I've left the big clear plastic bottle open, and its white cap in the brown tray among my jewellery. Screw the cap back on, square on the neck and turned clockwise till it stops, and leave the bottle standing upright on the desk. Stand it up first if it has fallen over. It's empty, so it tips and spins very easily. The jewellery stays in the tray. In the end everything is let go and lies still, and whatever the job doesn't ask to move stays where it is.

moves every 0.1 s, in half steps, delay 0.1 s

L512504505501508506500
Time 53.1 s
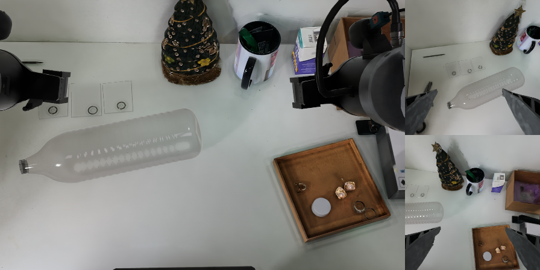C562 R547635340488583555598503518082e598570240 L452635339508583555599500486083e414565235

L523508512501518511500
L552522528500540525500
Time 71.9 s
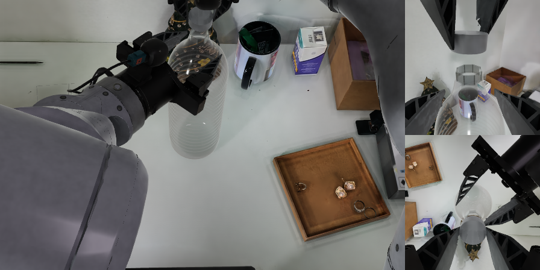C562 R505625359498600505400499494031e550565293 L507641361561524576578500438062e480560270

R500532500491500496490
R500528500494500497490
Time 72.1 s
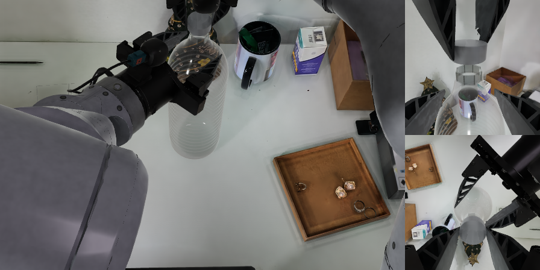C562 R505627358499600502400500494031e549566294 L507641361561524576578500438062e480560270

R500524500
R500518500
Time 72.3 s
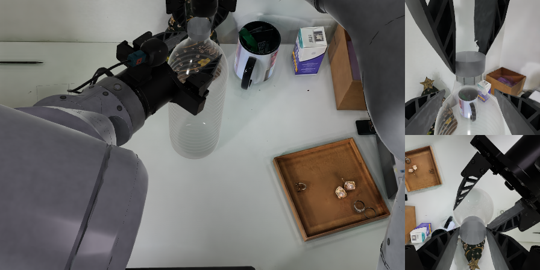C562 R505630359500600500400500494031e549567295 L507641361561524576578500438062e480560270

R499516498
R501510497
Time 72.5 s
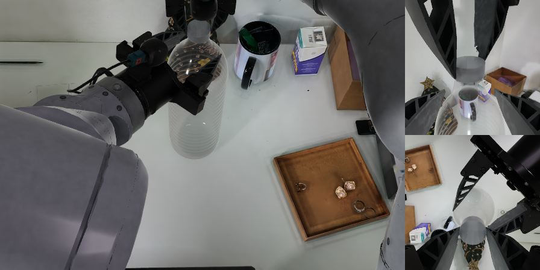C562 R505631359500600501400500494031e549567295 L507641361560524576578500438062e480560270

R503510496
R503510496
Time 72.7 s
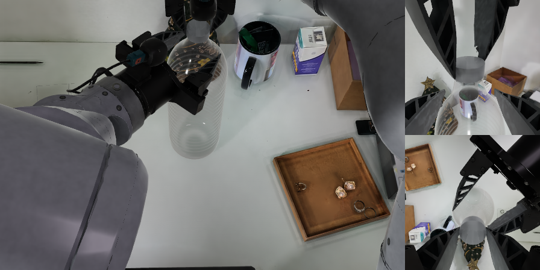C562 R505631359500600501400500494031e549567295 L507641361560524576578500438062e480560270

R503510496
R503510496
R503510496
R503510496
R503510496
R503510496
R503510496
R503510496
R503510496
R501510497
R501500497
R501490497
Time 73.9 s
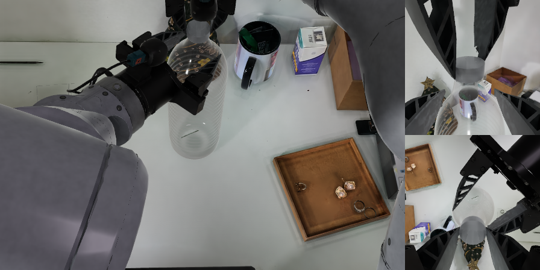C562 R505631359500600501400500494031e549567295 L507641361560524576578500438062e480560270

R501492497500526500490
R500496500500552500490
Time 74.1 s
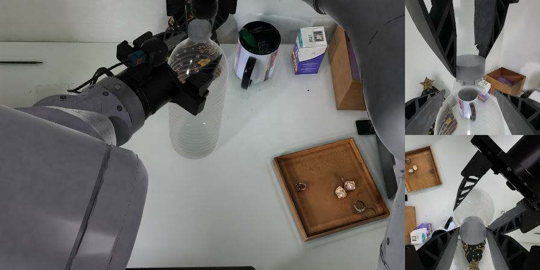C562 R505630359501600500400501498031e549567295 L508641361561524576578500437062e480560270

R499510498500542500490
R498522501502522499490
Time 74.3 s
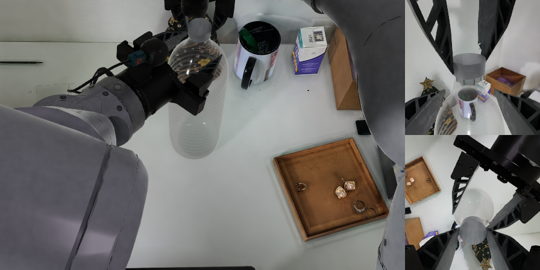C562 R505630359500600500401500517031e548566294 L508641361561524576578500437062e480560270

R499516498500534500490
R501510497497550499490
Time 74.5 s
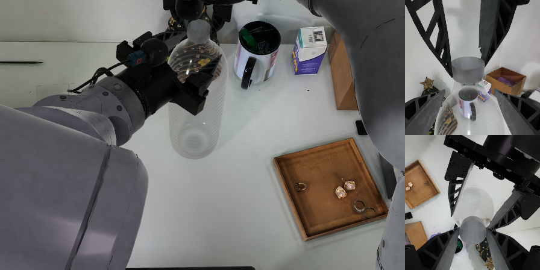C562 R505631359500600501404500526031e547566294 L507641361561524576578500438062e480560270

R501510497497574499490e462490482
R499510498499594498490e454488475
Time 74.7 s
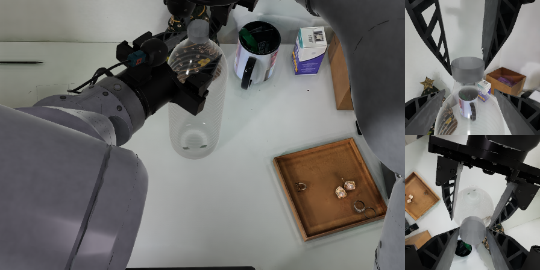C562 R505631359499600500412499547031e545565293 L507641361561524576578500438062e480560270

R499510498500600496490
R499510498501600497490
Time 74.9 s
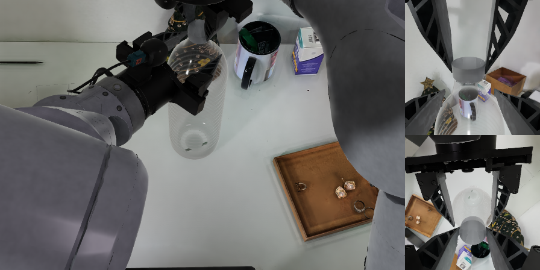C562 R505631359499600500435499576031e541564290 L507641361560524576578500438062e480560270

R499508498499600498490
R501508497499600498490
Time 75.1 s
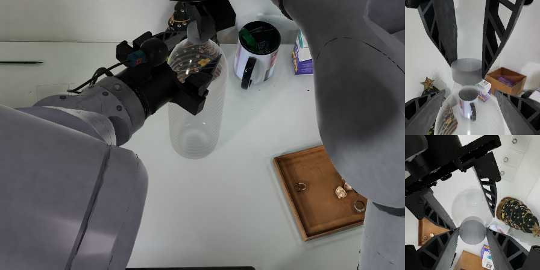C562 R505632359500600500468500595031e538564289 L507641361560524576578500438062e480560270

R500504500501580497490
R500500500502560499490
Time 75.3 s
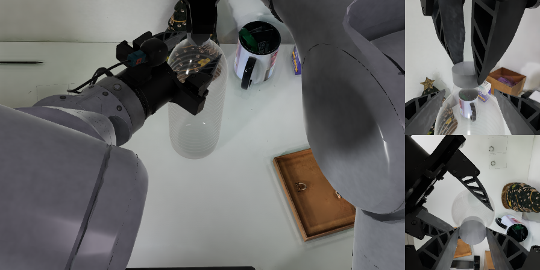C562 R505632358500600500502500600031e536563288 L507641361561524576578500438062e480560270

R499500498500530500490
R499500498500506500490
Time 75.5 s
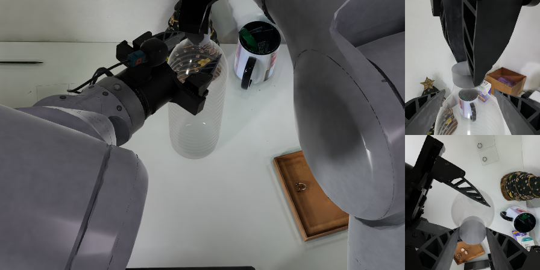C562 R505632358500600500520500598031e535563287 L507641361561524576578500438062e480560270

hold
hold
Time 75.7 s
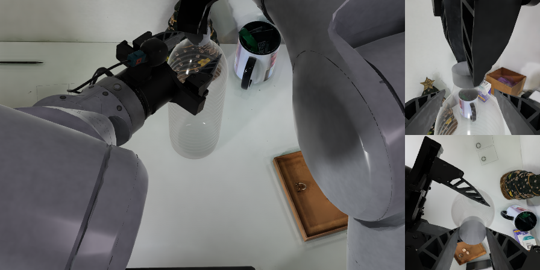C562 R505632358500600500522500598031e535563287 L507641361561524576578500438062e480560270

R500500500500500500514 L500502500500500500490
R500498500500500500511
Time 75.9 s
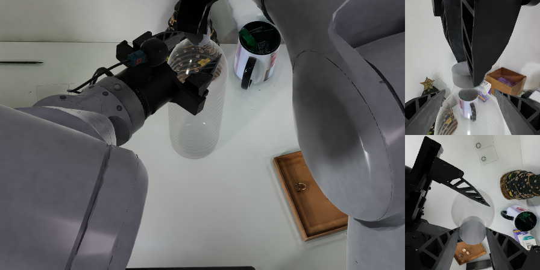C562 R505632358500600500522500598032e535563287 L507641361561524576578500438062e480560270

R500498500500476500507
R498498501500452500500
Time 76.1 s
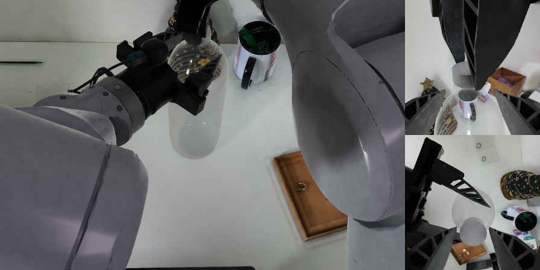C562 R505632358500600500518500598041e535563287 L508641361561524576578500437061e480560270

R498498501500422500500
R500500500500398500500e530504517
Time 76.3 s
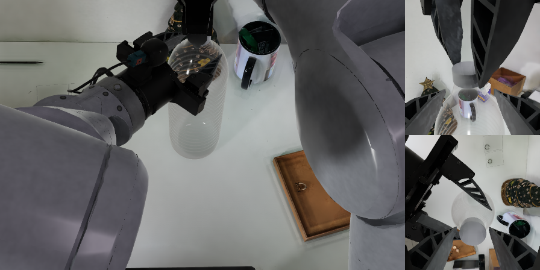C562 R505632358501600500495500600041e536563288 L508641361561524576578500437061e480560270

R499498498498392501500e531506519
R497498499497392502500
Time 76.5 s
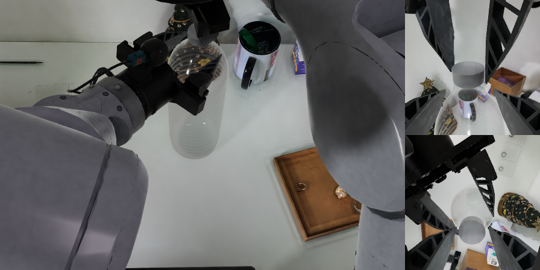C562 R505632358502600501457500590041e538564289 L508641361561524576578500437061e480560270

R498498501498392501500
R498500501498392501500
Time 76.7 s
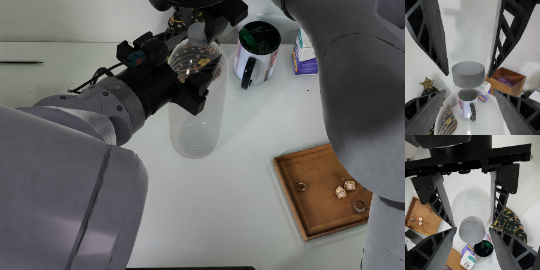C562 R505632358502600501424501565041e541564291 L508641361561524576578500437061e480560270

R500500500499414503500
R497500499497438504500e509502504
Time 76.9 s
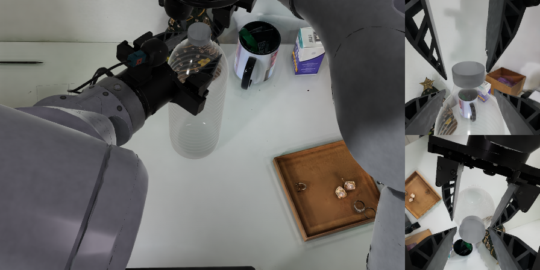C562 R505632359502600501406501533041e543565292 L508641361561524576578500437061e480560270

R499502498498470501488e503502501
R501502502500494500488
